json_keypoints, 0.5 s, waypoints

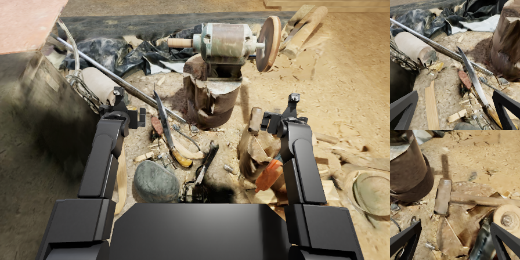R 572 -290 396, 70 -20 -68, -22 -97 5, 92. L 604 270 412, 82 8 -56, 1 -99 -13, 100. Base. Camera 217 24 936, 50 0 -87, 0 -100 1
{"right": {"points": [487.1, -266.3, 478.4, 583.9, -235.5, 393.4, 559.1, -344.6, 399.4]}, "left": {"points": [504.9, 261.1, 479.2, 604.0, 211.0, 404.0, 603.2, 329.7, 419.2]}, "base": [0.0, 0.0, 0.000]}

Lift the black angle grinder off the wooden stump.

{"right": {"points": [452.2, -291.8, 458.9, 533.3, -278.2, 355.3, 468.4, -368.9, 352.5]}, "left": {"points": [504.9, 261.1, 479.4, 604.0, 211.1, 404.2, 603.3, 329.5, 419.4]}, "base": [-0.1, 0.1, 0.000]}
